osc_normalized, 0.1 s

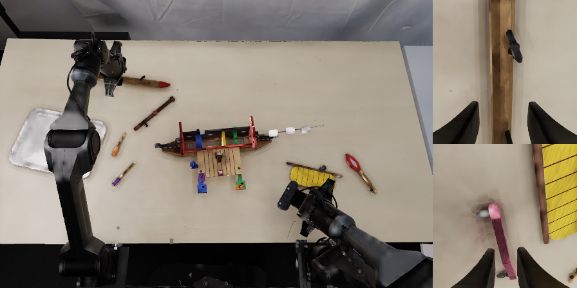R 145 -302 43, 17 -36 -92, 83 -44 33, 18. L 560 287 63, 31 -5 -95, 94 -15 31, 37. Camera 7 2 933, 34 -2 -94, 0 -100 2

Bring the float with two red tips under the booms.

[0.000, 0.000, 0.000, -0.002, 0.003, 0.004, 0.61, 0.002, -0.001, 0.002, 0.000, 0.000, 0.000, 0.22]
